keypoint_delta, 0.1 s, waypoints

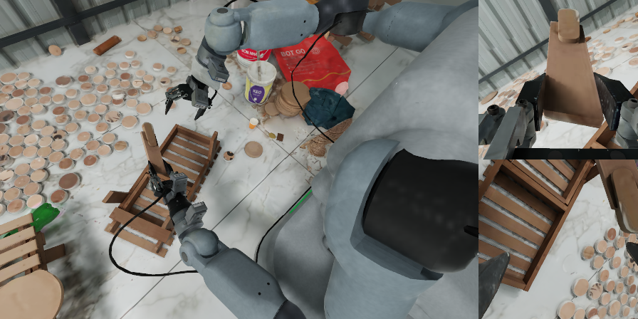R -115 612 464, -42 86 -28, -85 -48 -22, 101. L -177 659 318, -53 6 85, 77 45 45, 42. Camera 933, 11 88 46, 99 -13 0

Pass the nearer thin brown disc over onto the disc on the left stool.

R534520510509503501498503503 L487505456474492489498507495
